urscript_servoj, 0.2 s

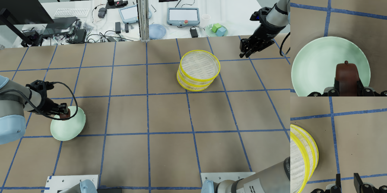R joints 67 -65 78 -103 -91 -19, 658 -506 200, -2 -1 -100, -6 -100 1, 26. L joints -64 -84 -130 -55 88 17, 409 420 121, 4 -1 -100, 16 -99 1, 28. Camera 224 -16 693, 41 3 -91, -2 -100 -5
servoj([1.1778, -1.1369, 1.3629, -1.7956, -1.5874, -0.3371]) # right
rq_move(181) # right
servoj([-1.1135, -1.4646, -2.2617, -0.9533, 1.5395, 0.3033]) # left
rq_move(174) # left

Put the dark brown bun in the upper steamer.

servoj([1.0923, -1.1245, 1.3107, -1.7598, -1.5862, -0.4223]) # right
servoj([-1.3937, -1.5075, -2.1838, -0.9385, 1.5161, 0.1794]) # left
rq_move(254) # left
